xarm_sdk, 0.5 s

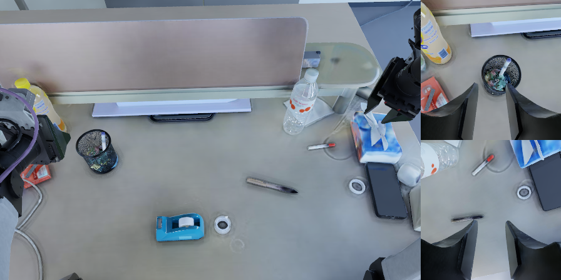R 338 -339 239, 37 -6 -92, -56 -81 -17, 37. L 331 366 201, 92 -17 -36, -15 -99 8, 36. Camera -78 43 762, 56 -2 -82, -4 -100 0
right.set_servo_cartesian([338.2, -339.2, 238.8, -169.6, -19.9, -38.0])
right.set_gripper_position(362)
left.set_servo_cartesian([331.2, 366.4, 201.1, 167.2, -68.0, 3.5])
left.set_gripper_position(351)

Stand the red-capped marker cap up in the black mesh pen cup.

right.set_servo_cartesian([382.3, -333.9, 196.6, -169.6, -15.0, -64.6])
right.set_gripper_position(352)
left.set_servo_cartesian([267.9, 405.2, 208.6, 160.1, -63.9, 30.9])
left.set_gripper_position(348)
